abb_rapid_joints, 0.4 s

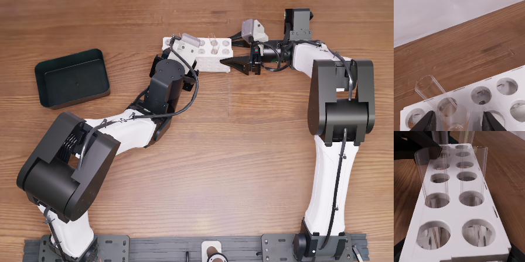R joints 0 141 89 -8 -79 -58, 476 -79 72, 9 98 -15, 100 -9 -1, 52. L joints -31 113 51 39 -18 7, 460 29 114, 91 -20 -37, -29 -93 -21, 33. Camera 44 -11 906, 26 1 -97, -1 -100 -1
T_ROB_R: MoveAbsJ [-0.4,141.2,89.3,-7.8,-79.4,-58.5], vmax, fine, tool0;
T_ROB_R: g_MoveTo 52.1;
T_ROB_L: MoveAbsJ [-30.7,112.8,50.8,39.1,-17.8,6.7], vmax, fine, tool0;
T_ROB_L: g_MoveTo 32.6;

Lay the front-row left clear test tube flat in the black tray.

T_ROB_R: g_MoveTo 11.1;
T_ROB_L: MoveAbsJ [-30.2,112.7,51.3,39.0,-17.0,7.0], vmax, fine, tool0;
T_ROB_L: g_MoveTo 6.0;
